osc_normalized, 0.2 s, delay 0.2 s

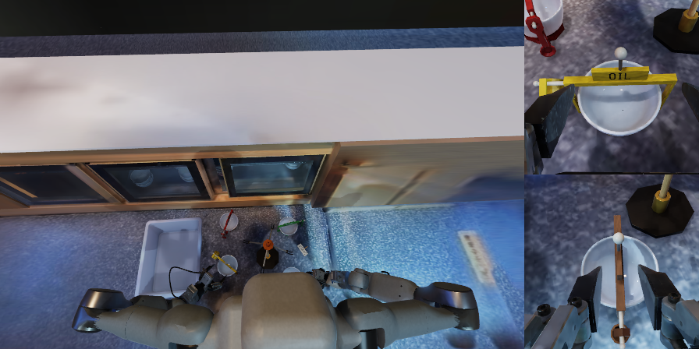R 199 -184 162, 17 69 -71, 97 -24 0, 31. L 253 241 149, 62 -53 -58, -65 -76 0, 83. Camera 37 43 1508, 50 -3 -87, -5 -100 1

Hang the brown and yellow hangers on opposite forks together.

[0.000, 0.010, -0.001, 0.000, 0.000, 0.000, 0.38, 0.013, -0.008, 0.001, 0.001, -0.003, -0.005, -0.66]
